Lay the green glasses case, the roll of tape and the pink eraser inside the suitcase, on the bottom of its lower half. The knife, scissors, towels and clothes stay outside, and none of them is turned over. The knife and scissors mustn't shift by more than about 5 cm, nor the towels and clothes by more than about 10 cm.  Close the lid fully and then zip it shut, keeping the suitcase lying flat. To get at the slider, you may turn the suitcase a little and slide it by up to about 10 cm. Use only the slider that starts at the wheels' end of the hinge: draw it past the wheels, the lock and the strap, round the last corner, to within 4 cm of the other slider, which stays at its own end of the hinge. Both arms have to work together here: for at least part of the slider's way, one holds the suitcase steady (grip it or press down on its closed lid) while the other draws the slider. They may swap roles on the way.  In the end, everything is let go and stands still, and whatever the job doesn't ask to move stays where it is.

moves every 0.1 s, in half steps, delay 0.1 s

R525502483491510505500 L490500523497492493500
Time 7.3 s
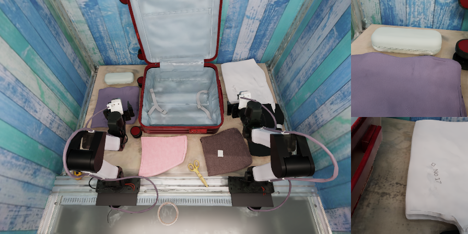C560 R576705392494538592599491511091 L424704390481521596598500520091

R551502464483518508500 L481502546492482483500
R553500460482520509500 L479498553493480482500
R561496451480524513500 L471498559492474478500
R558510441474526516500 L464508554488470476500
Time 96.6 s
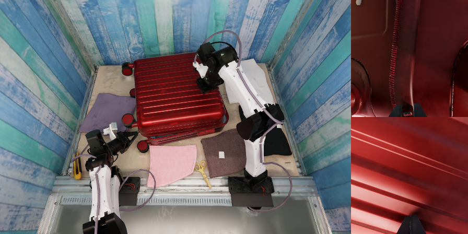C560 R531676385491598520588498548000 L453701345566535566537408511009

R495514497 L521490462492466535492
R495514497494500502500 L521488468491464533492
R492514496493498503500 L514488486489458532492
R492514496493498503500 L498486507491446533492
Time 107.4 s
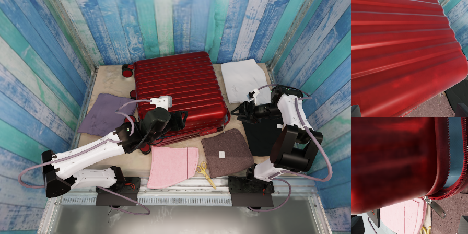C560 R564690359421558517560580502069 L501666351555548568580447472068

R503484487519512539500 L432460486512534521511
R501488489517514540500 L431462481510536522511
R501492489516516539500 L432466480511536520506
R501496489513518538500 L432466476512536521510
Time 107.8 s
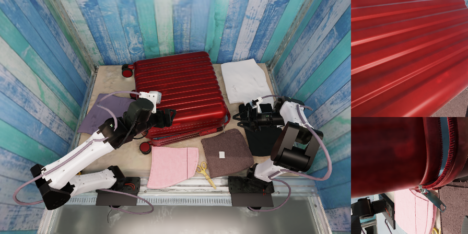C560 R565694355414547521547588495072 L487665353553555565584460465081

R504494492514520537500 L431472471512540521509
R505494496515520534500 L438472470513538520505
R503496495513524536500 L437476469513540520500
R503496495512526534500 L437482466515542522500
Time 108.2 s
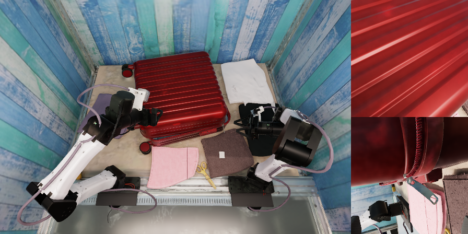C560 R566700351410535526532594487072 L473665354551561561586472457090

R505496496512526531500 L438484468513540520500
R506494498513528528500 L444492465513542520500
R504494499513530528500 L450500463513546520500
R505496496510530528500 L448506465513546520500
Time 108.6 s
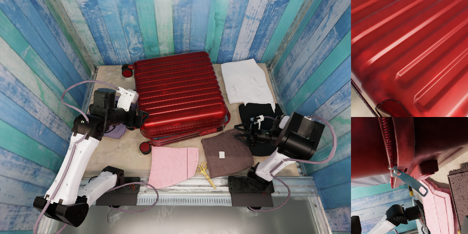C560 R565705347408523532517596479072 L458668354547568556584484449090

R508490507513526520500 L454518462511546520500
R510480515518520509500 L463528463507546518500
R511472520520516502500 L473530463505544516500
R511472520518514501500 L485526466504540512500
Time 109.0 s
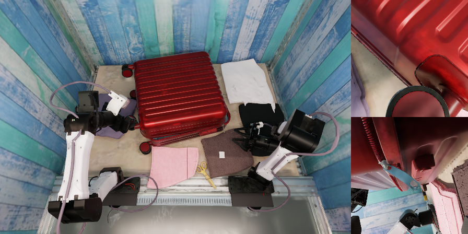C560 R565707345409516538506597476072 L446674352544574551579495439090

R511474517518514501500 L507530474504532505500
R511474517517514502500 L522532482503524497500
R510476515514512502500 L527530489502518493500
R506480511510508500500 L523510497507512492500
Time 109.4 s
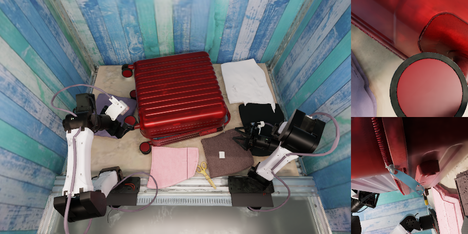C560 R566706346410514541506598480072 L443681349544578544572498431090

R502486506506506501500 L524498504512510493500
R501494502 L526496507514510492500
L526498507512510493500
L523496507512508493500
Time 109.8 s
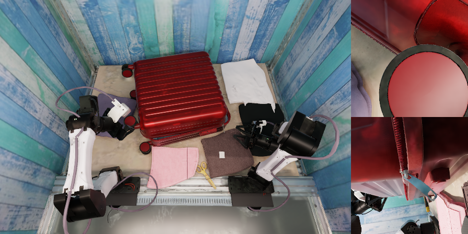C560 R566703347411512545505599484072 L444685349545579542571497429090

L523494507512506493500
L522498505511504491500
L521494504511504491500
L518486503512502493500
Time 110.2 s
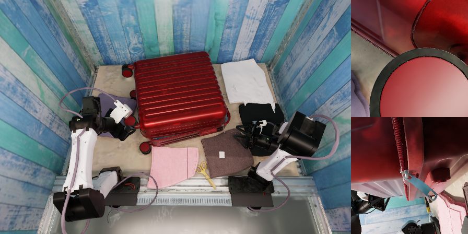C560 R566703347412512545505599484072 L445688350546578542569497428090

L518480503512502493500
L517480502511502494460
L514482502509502492460
L513482500508502494460
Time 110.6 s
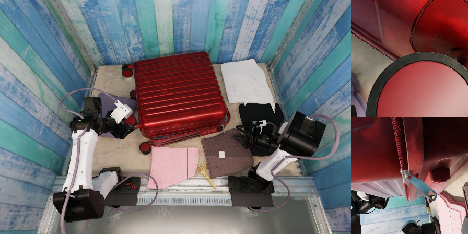C560 R566703347412512545505599484072 L446688350547578542569497428064

L507482505509500495471
L507482505509500495472
L507482505509500495472
L507484505506500495490
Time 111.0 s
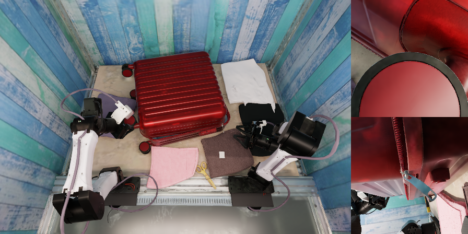C560 R566703347412512545505599484072 L446688350547577543569498427057

L507484505506500495490
L507484505506500495490
L507484505506500495490
L507484505505500496490
L505484506505500496490
L505486506505500496490
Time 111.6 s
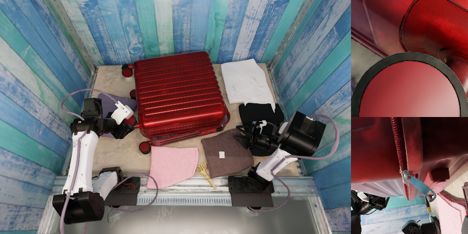C560 R566704347411512545504599483072 L446688350547577543569498427057

L504486505505500496490
L504486505505500496490
R483504508 L503494503
R471506515499498498500 L501502502502500499490
R474502519 L501504502
R480494529507502497500 L501506502
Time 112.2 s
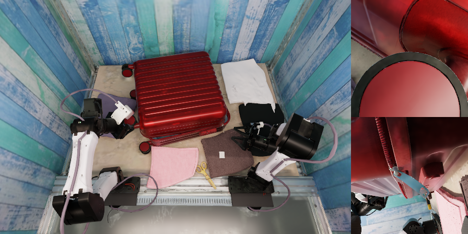C560 R563706346411514543505598478072 L446687350547577544569499427057

R488494536508504501500 L501506502
R485490535510502502500 L501506502
R492482538513502503500 L501506502
R494478538515502503500 L501506502
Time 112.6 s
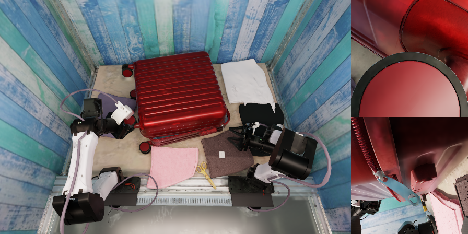C560 R559708347412518543507597475072 L446687350547576544569499427057

R492474535517500502500 L501506502
R487472531518498501500 L501506502
R487470531520496499500 L501506502
R493470529522498498500 L501506502
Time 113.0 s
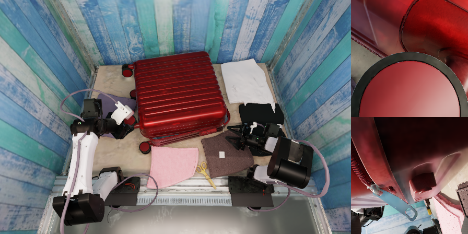C560 R557709349412517545504596472072 L446687350547576544569499428057

R497470525522498495500 L501506502
R501472520523498494500 L500506500
R500474516522496492500 L500506500
R497476513522496492500 L500506500
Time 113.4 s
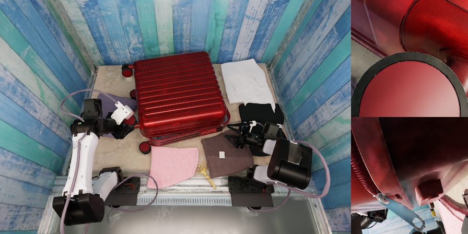C560 R557709351412515545502596472072 L446687350547576544569499428057

R497476513521496494500 L501506502
R499478511521496494500 L501506502
R501484507516498495500 L500506500
R501490504510498497500 L500506500
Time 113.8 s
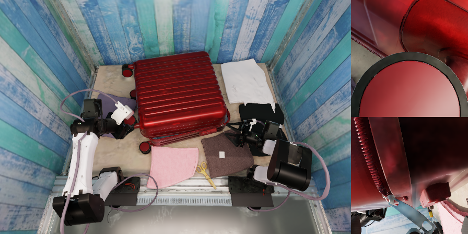C560 R557707352412514545504597477072 L446687350547576544569499428057

R500492503507498499500 L500506500
R500496503 L500506500
R500496503 L500506500
L500506500
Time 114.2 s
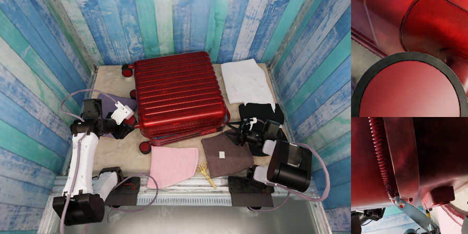C560 R557706352412514546506598481072 L446687350547576545569499428057

L500506500
L500506500
R493498498497502503500 L500506500
R485498497495504504500 L500506500
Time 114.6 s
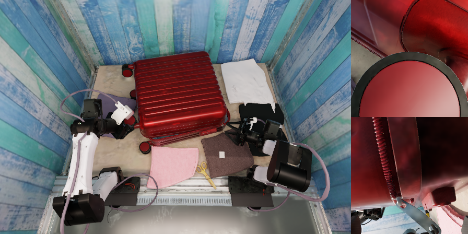C560 R557705353412513546506598482072 L446687350547576545569499428057

R486498496495504504482 L500506500
R496494501497506500482 L500506500
R506486511500508497468 L500506500
R505488509502508496477 L500506500
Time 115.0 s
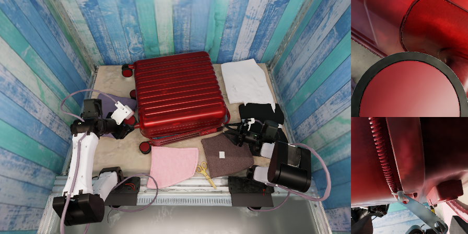C560 R554705351411512544503598479050 L446687350547576545569499428057

R505486509505506496478 L500506497
R505490509506506495490 L502506496
R503498507502504496495 L502506496
R503500507502504496500 L500506497
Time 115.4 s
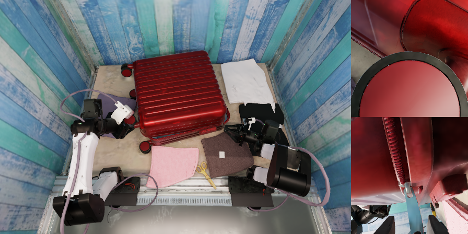C560 R555703352412512545503598480023 L446687350547576545570499429057

R503500507502504496500 L500506497
R505500506500506497500 L500506497
R506498501500506497495 L500504497
R506498495500504497495 L500504497
R508502494 L500504497
R508508488 L500504497
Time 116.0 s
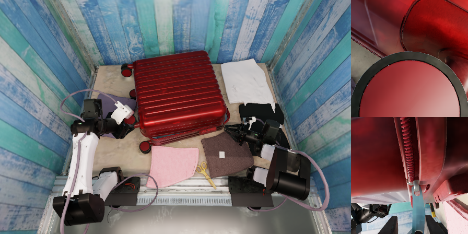C560 R554702351412512545503598482019 L446687350547576545570499429057

R510506487 L500504497
R511500488 L500504497
R508498494 L500504497
R503498495 L500504497
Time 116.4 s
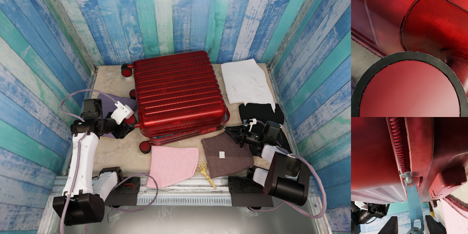C560 R555703350412513546504598480019 L446687350547576545570499429057

R503498495 L500504497
R503496497 L500504497
R504496499 L500504497
R504494499503500500481 L500504497
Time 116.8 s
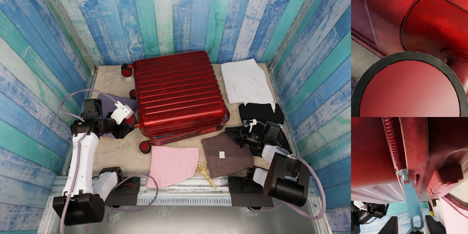C560 R555703349412514546504598479019 L446687350547576545570499429057

R502494499503500500481 L500504497
R502496499503500500491 L500504497
R500496500503500500492 L500504497
R500496500501500502492 L500504497
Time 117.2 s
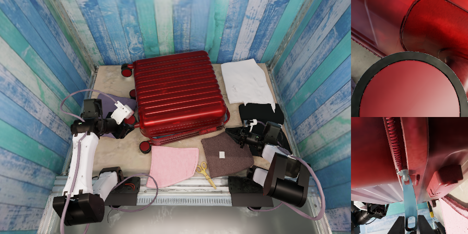C560 R556703349413514547504598479009 L446687350547575545570499429057

R500496500 L500504497
L502502496
L501502494
L499502496
L500502497
L500502497
L500502497
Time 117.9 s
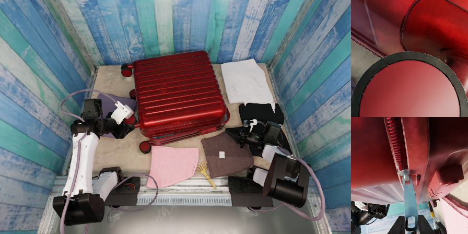C560 R556703349413514547504598479009 L446687350547575545570499429057

L502500496
L500502497
L500502497
hold
